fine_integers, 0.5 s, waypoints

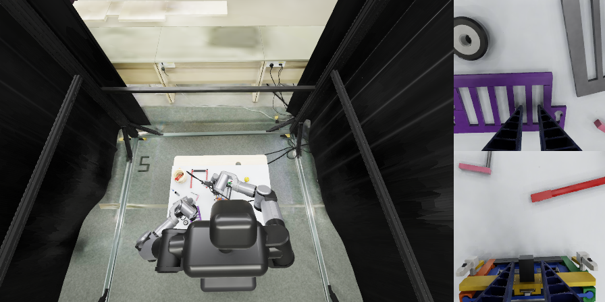R 350 67 85, 6 26 -96, 98 -21 0, 32. L 191 229 12, 0 0 -100, 97 25 0, 19. Camera 40 -1 1440, 42 -1 -91, -2 -100 1
35010,6745,8489,-23015,-18540,-3133,3195,19124,22906,1220,-19201,-24843,-45,1934

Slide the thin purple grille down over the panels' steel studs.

34985,6767,8490,-23006,-18533,-3141,3180,19137,22906,1221,-19196,-24831,-37,0
